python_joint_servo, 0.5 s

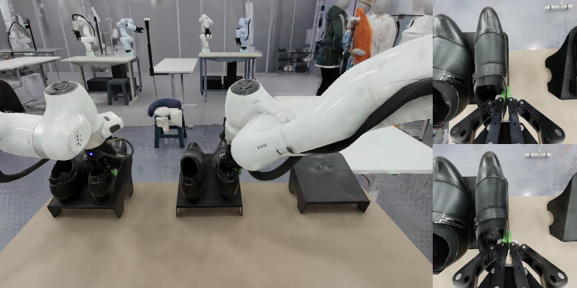R joints 12 20 20 -102 -31 139 52, 649 -82 157, 43 -3 -90, -1 -100 3, 5. L joints -7 4 0 -125 3 155 -8, 643 326 155, 43 -3 -90, -3 -100 2, 6. Camera -93 -1 600, 91 -1 -42, -1 -100 0
right.servo_j([0.201, 0.354, 0.351, -1.784, -0.546, 2.423, 0.905])
right.gripper.move(0.005)
left.servo_j([-0.128, 0.067, 0.001, -2.184, 0.057, 2.697, -0.131])
left.gripper.move(0.006)

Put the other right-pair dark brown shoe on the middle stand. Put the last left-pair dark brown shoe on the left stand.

right.servo_j([0.209, 0.376, 0.340, -1.782, -0.565, 2.444, 0.919])
right.gripper.move(0.001)
left.servo_j([-0.127, 0.089, 0.000, -2.189, 0.050, 2.728, -0.125])
left.gripper.move(0.000)
